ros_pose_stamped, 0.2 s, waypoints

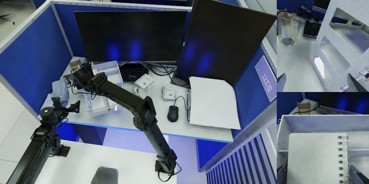R 328 165 251, 73 36 -58, 45 -90 1, 88. L 240 274 128, 96 -17 -22, -9 -93 36, 89. Camera -257 -193 929, 62 10 -78, 15 -99 0
right_pose: {position: {x: 0.3284, y: 0.1646, z: 0.2512}, orientation: {x: -0.865, y: -0.205, z: -0.446, w: 0.102}}
right_gripper: {position: 0.0879}
left_pose: {position: {x: 0.2404, y: 0.2744, z: 0.1282}, orientation: {x: 0.776, y: 0.076, z: 0.602, w: 0.170}}
left_gripper: {position: 0.0886}

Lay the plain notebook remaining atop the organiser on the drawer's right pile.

right_pose: {position: {x: 0.3286, y: 0.1644, z: 0.2502}, orientation: {x: -0.867, y: -0.206, z: -0.442, w: 0.099}}
right_gripper: {position: 0.0711}
left_pose: {position: {x: 0.2404, y: 0.2744, z: 0.1282}, orientation: {x: 0.777, y: 0.076, z: 0.602, w: 0.170}}
